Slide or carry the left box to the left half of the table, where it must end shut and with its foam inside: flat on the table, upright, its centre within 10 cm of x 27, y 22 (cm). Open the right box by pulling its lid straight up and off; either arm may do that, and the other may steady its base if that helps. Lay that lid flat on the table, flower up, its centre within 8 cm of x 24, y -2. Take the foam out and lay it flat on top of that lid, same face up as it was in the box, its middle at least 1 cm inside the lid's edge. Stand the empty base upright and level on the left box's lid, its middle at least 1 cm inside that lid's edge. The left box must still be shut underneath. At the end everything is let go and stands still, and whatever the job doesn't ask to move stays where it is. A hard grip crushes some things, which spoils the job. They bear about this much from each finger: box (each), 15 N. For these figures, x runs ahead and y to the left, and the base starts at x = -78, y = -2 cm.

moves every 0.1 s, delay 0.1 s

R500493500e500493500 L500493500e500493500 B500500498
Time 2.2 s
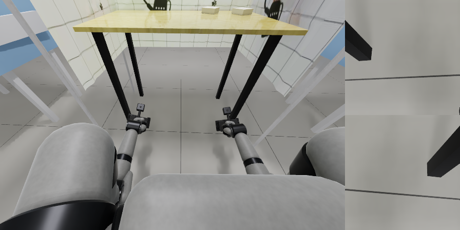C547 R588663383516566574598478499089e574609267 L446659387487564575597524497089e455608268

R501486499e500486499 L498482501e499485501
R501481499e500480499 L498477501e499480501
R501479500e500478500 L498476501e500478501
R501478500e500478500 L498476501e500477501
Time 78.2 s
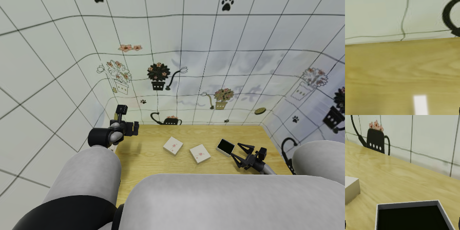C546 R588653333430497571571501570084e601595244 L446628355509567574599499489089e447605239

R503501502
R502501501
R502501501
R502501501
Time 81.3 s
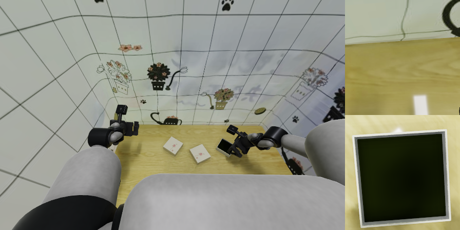C546 R587657338478594525568497574088e619560260 L446628355509567574599499489089e447605239

R487498512485498483500
R490498511484499482500
R487497513484499483500
R487495515485498483500
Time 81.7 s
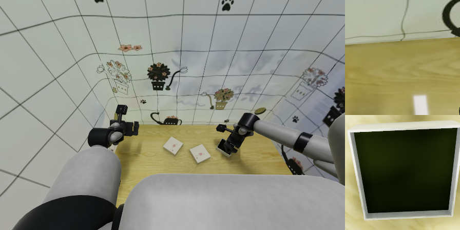C546 R586658338504600499566499575088e609565275 L446628355509567574599499489089e447605239

R488495515486498483500
R488495514487498484500
R488495512491498488500
R488496510494498492500
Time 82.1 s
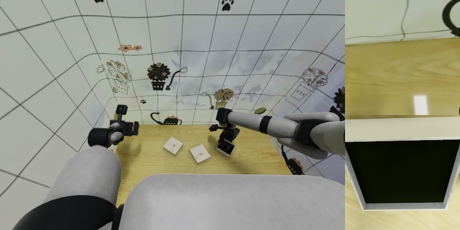C546 R585658341527594477565500576088e593562293 L446628355509567574599499489089e447605239

R492498506497499496500
R495500503
R497500501
R498500501
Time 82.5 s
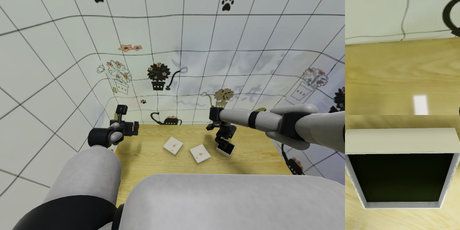C546 R583657343532591474564500577088e586561298 L446628355509567574599499489089e447605239

R497500501
R497500501
R498501500
hold
hold
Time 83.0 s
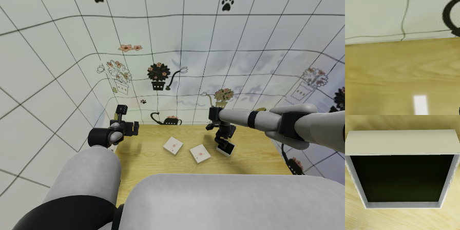C546 R582657343532591474564500577088e585561298 L446628355509567574599499489089e447605239

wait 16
R499503503498500502500
R498505505496500503500
R499504506497499503500
R496504507497498503500
R496505506496498504500
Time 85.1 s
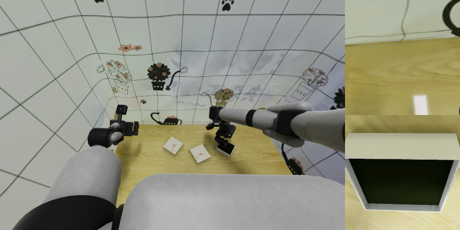C546 R582658344529591469564505576088e582560300 L446628355509567574599499489089e447605239

R497505506497499503500
R497505506497499503500
R497506506496499504500
R497504505498499503500
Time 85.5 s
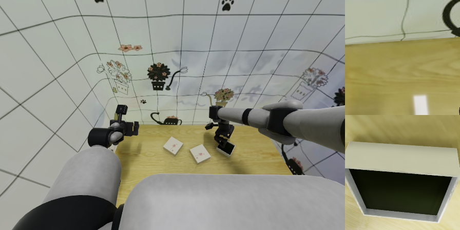C546 R582660345526590465563512577088e578560301 L446628355509567574599499489089e447605239

R497505504
R498508503
R498508503
R499510499
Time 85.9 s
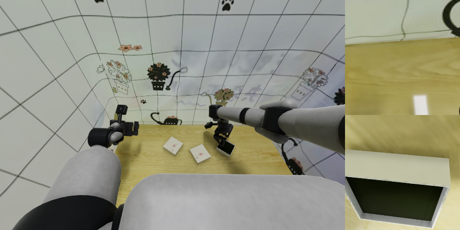C546 R581660347525590464563513577088e576561302 L446628355509567574599499489089e447605239

R499510499
R499508500
R498506498
R497504497
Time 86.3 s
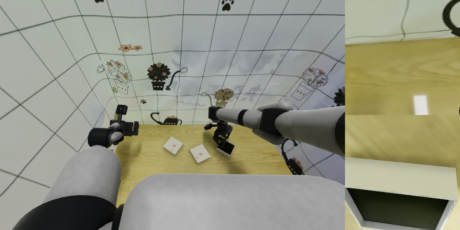C546 R581663346524590463563514576088e574562302 L446628355509567574599499489089e447605239

R497503497
R499504495
R502504494
R503504495
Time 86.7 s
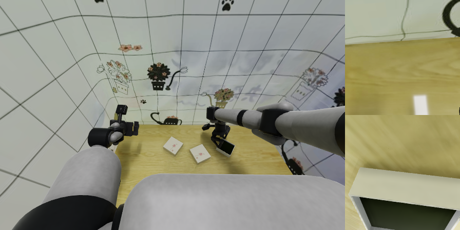C546 R577663346524590464561514578088e575563302 L446628355509567574599499489089e447605239

R502507497
R503509498
R502509498
R502509499
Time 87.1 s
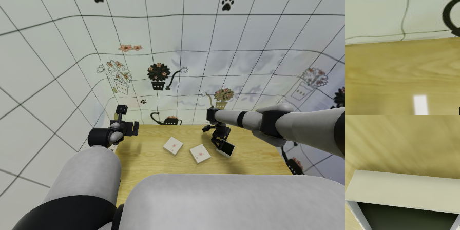C546 R578665344524590463562515577088e575564302 L446628355509567574599499489089e447605239

R499509501503499499500
R499509500506498497500
R499509498507497495500
R500508498507498495500
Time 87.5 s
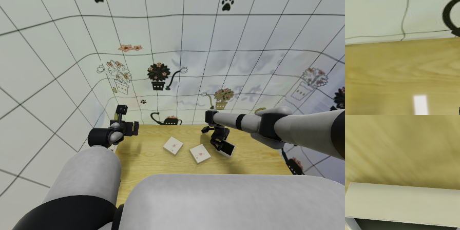C546 R577667345528591469561509579088e575566301 L446628355509567574599499489089e447605239

R506508497507499494500
R505506497504500497495
R503504498501500499495
R504502499500501500494
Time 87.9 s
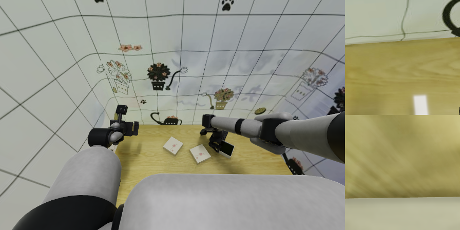C546 R576669344533591476559500581086e577569299 L446628355509567574599499489089e447605239

R504502500
R504502500
R503502500
R504502499
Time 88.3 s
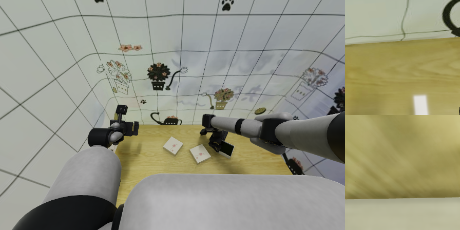C546 R576669344533591476559500580084e577569299 L446628355509567574599499489089e447605239

R503502500
R502502501
hold
hold
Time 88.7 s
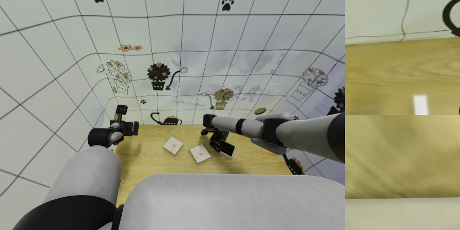C546 R577669344533591475560500580084e578568299 L446628355509567574599499489089e447605239

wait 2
R501494500
R502487498
R503487498504501504500
R505491499507502508500
R511490496511503513500
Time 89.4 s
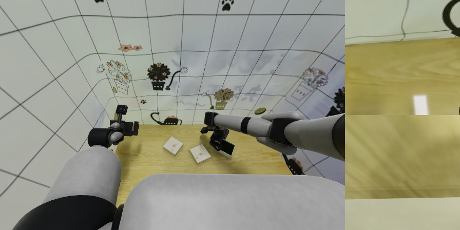C546 R576664344528594480560499580084e584567296 L446628355509567574599499489089e447605239

R513490489513504518500
R517489487516504522500
R519490485518504524500e559495437
R519495480519504524500e551488436
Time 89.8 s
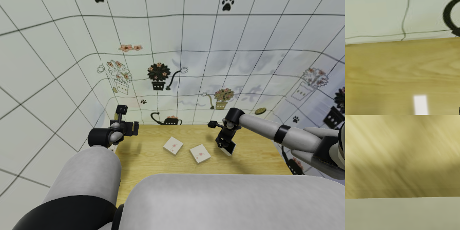C546 R578657345498600503564498577084e606567279 L446628355509567574599499489089e447605239

R518497479519504524500
R515500479519503525500
R515502479520503524500
R513504480520502524500
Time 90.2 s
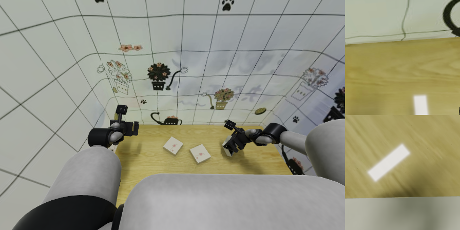C546 R582652342464586536568498573084e621560258 L446628355509567574599499489089e447605239

R512505482520502524500
R512507485519502522500
R506507486518502521500
R501505489515501519500
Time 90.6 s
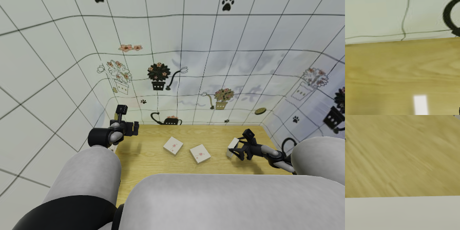C546 R588652338442555560571497570084e622561249 L446628355509567574599499489089e447605239

R497505491513499518500
R497503494514499517500
R498503496514500516500
R495504495514499516500
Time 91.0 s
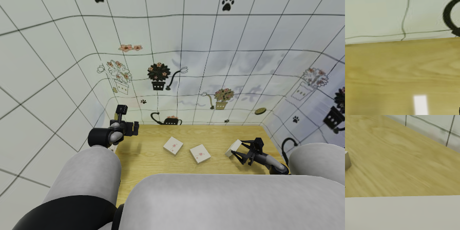C546 R590652336433527569571498570084e616577244 L446628355509567574599499489089e447605239

R496504495514499516500
R494503497511500513500
R493503498508500510500
R492502499505498506500
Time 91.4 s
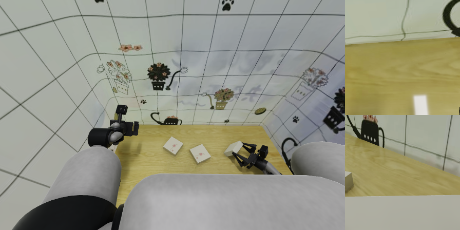C546 R590653334431502572572500569084e604592243 L446628355509567574599499489089e447605239

R495502500502499503500
R495501500
R496501499
R496501499
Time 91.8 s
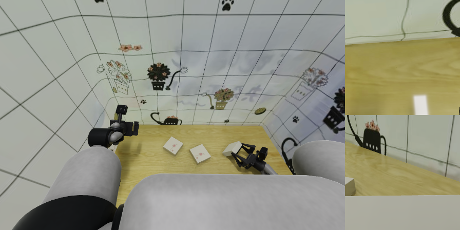C546 R590653334431497572572500569084e601595244 L446628355509567574599499489089e447605239

R496501499
R497500500
R498500500
hold
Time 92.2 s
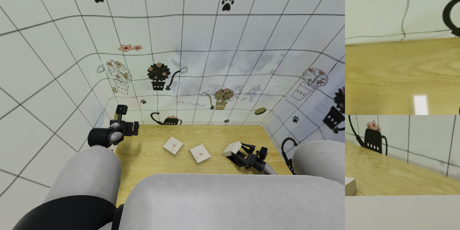C546 R589653334430497572572500570084e601595244 L446628355509567574599499489089e447605239

hold
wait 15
R496494501499499498500
R492486502497498497500
R494488502496497495500
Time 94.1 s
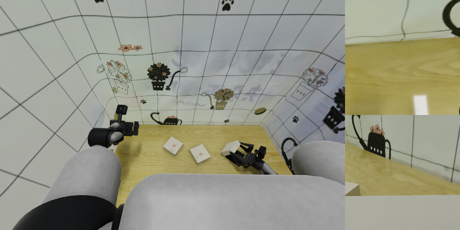C546 R586650334429497570570500571084e603593244 L446628355509567574599499489089e447605239

R499495501495498493500
R495499500491497489500
R491499500488495485500
R488496503485493479500
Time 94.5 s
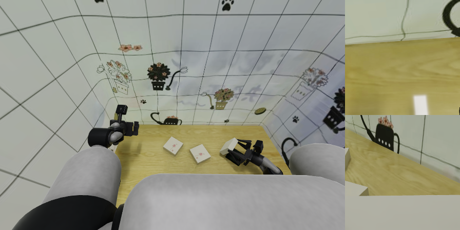C546 R582647335426511566566500575084e612582243 L446628355509567574599499489089e447605239

R484494507483492475500
R480491508485491476500
R481494508487492478500
R481499506489492478500
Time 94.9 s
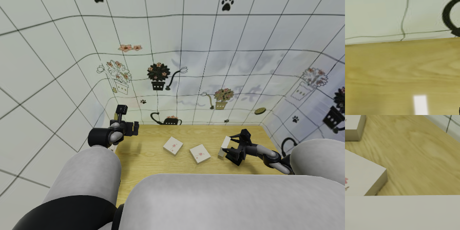C546 R573645336427548549556500583084e622563249 L446628355509567574599499489089e447605239

R481499506492490477500
R477500507492488474500
R469499510492486472500
R456498510492485473500
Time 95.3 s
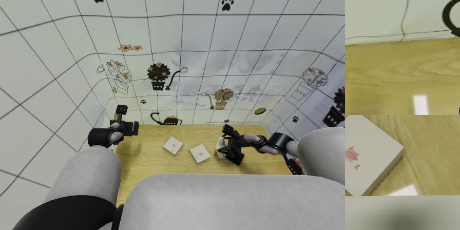C546 R565647336445579528542497591084e621559256 L446628355509567574599499489089e447605239

R454499511492486473500
R450498513493485475500
R449497517495484475500
R450499518502480476500
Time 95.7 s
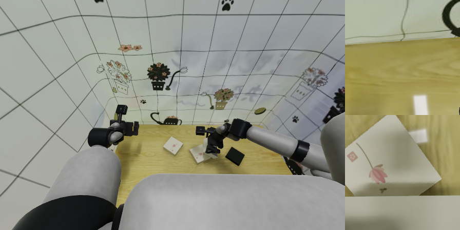C546 R548651335477597504519501598084e609569272 L446628355509567574599499489089e447605239

R445499517507476480500
R443503513507475481500
R443505512507475480500
R439504511507475480500
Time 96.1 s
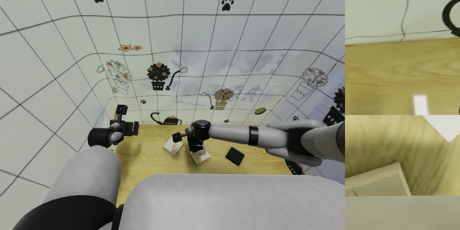C546 R528654338508600505484497599084e587568292 L446628355509567574599499489089e447605239

R436503511507475481500
R445503509506479485500
R455502506505481488500
R470503504504487491500
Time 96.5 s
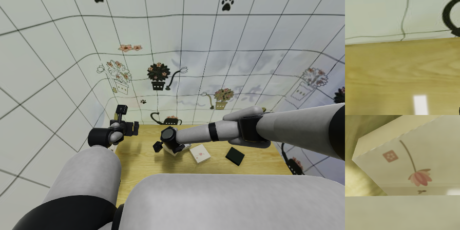C546 R507657341529594518453498588084e560566302 L446628355509567574599499489089e447605239

R481504504502493494500
R488508504501497498500
R492513501
R494514499
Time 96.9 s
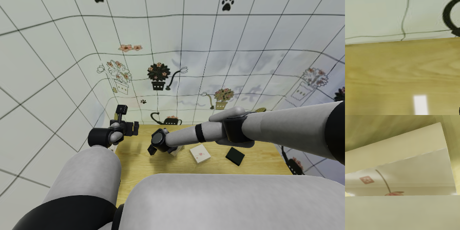C546 R502659342535591522445501584084e550566302 L446628355509567574599499489089e447605239

R496512501
R497507502
R498505501
R498505500
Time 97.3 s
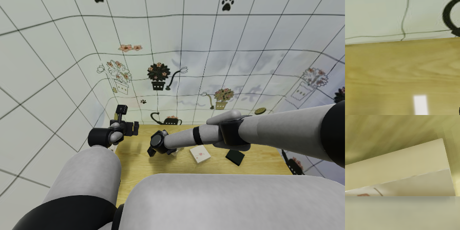C546 R501661342536591522445501584084e548568301 L446628355509567574599499489089e447605239

R498504500
R498504500
R498504500
R498504500
R498504500
R498504501
R498504500
R498504500
R498504500
R498504500
R498504500
R498504501
R498504500
R498504500
R498504501
R498504501
R498504500
R498504500
R498504500
R498504500
R498504501
R498504500
R498504501501499501506
R498504501501499501506
R499504500500500500505
R500501502
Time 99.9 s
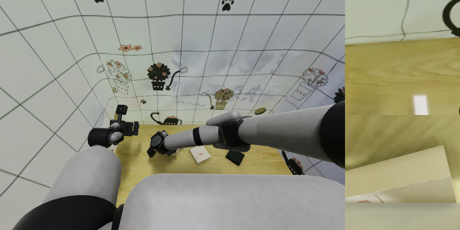C546 R501662342535591523445500583088e548568301 L446628355509567574599499489089e447605239

hold
hold
R500494500
R500487500
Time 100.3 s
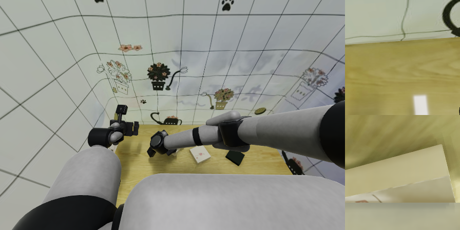C546 R501662342535591523445500583088e548568301 L446628355509567574599499489089e447605239

R501482501
R504482501
R510486501
R511488501
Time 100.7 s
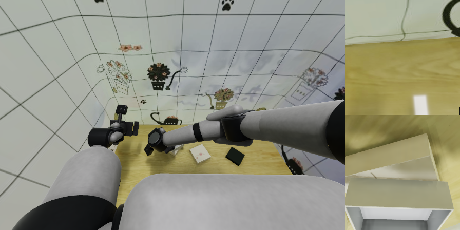C546 R498655342533591524443499582088e549564303 L446628355509567574599499489089e447605239

R514490500500504499500
R518492499500506499500
R533498497500513499500
R546503496499519499500
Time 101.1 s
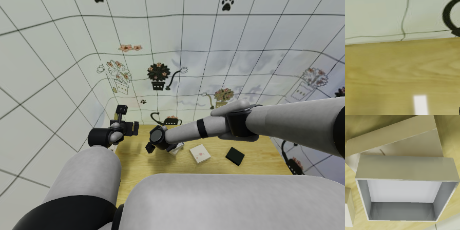C546 R502650342534591523447498585088e553561304 L446628355509567574599499489089e447605239

R562508494499525499500
R570508494499528499500
R573510492499528499500
R573510493500528499500
